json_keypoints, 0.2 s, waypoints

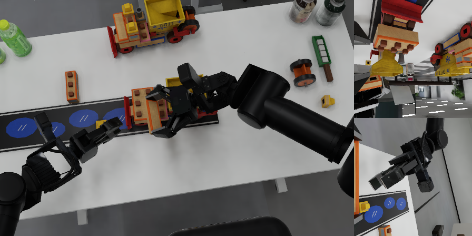R 449 75 188, -9 94 -32, 98 3 -21, 95. L 449 163 152, 48 -84 -26, 8 -26 96, 40. Camera 140 51 1113, 30 -5 -95, -16 -99 0
{"right": {"points": [459.8, -38.2, 225.9, 392.5, 73.6, 200.0, 504.9, 76.5, 175.8]}, "left": {"points": [391.5, 263.8, 183.0, 451.8, 155.8, 180.9, 447.1, 171.2, 122.6]}}

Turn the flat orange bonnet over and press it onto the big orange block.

{"right": {"points": [471.5, -25.8, 229.8, 425.6, 83.4, 187.8, 498.8, 84.1, 175.3]}, "left": {"points": [411.8, 275.4, 189.2, 473.5, 169.5, 171.5, 470.5, 194.6, 116.1]}}
